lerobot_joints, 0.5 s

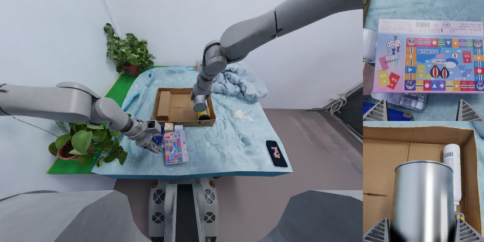R joints 73 -27 -138 -112 163 -5 -47, 572 -92 189, 42 -1 -91, 4 -100 3, 83. L joints -83 80 165 -150 -45 45 -13, 296 141 102, 12 -35 -93, -99 -12 -8, 89. Base. Head 0 54. Camera 51 26 647, 59 -1 -80, 0 -100 1
{"right_j1.pos": 72.6, "right_j2.pos": -27.4, "right_j3.pos": -137.9, "right_j4.pos": -111.7, "right_j5.pos": 163.3, "right_j6.pos": -5.1, "right_j7.pos": -47.0, "right_grip.pos": 70, "left_j1.pos": -82.6, "left_j2.pos": 79.8, "left_j3.pos": 165.2, "left_j4.pos": -150.3, "left_j5.pos": -45.3, "left_j6.pos": 44.8, "left_j7.pos": -13.2, "left_grip.pos": 74, "forward.pos": 0.0, "left.pos": 0.0, "turn_left.pos": 0.0, "pan.pos": 0.0, "tilt.pos": 54.2}

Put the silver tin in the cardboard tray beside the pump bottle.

{"right_j1.pos": 59.5, "right_j2.pos": -17.4, "right_j3.pos": -133.2, "right_j4.pos": -75.7, "right_j5.pos": 159.7, "right_j6.pos": -23.0, "right_j7.pos": -43.2, "right_grip.pos": 67, "left_j1.pos": -82.6, "left_j2.pos": 79.8, "left_j3.pos": 165.2, "left_j4.pos": -150.3, "left_j5.pos": -45.3, "left_j6.pos": 44.8, "left_j7.pos": -13.2, "left_grip.pos": 74, "forward.pos": -0.1, "left.pos": 0.0, "turn_left.pos": 0.0, "pan.pos": 0.0, "tilt.pos": 54.1}
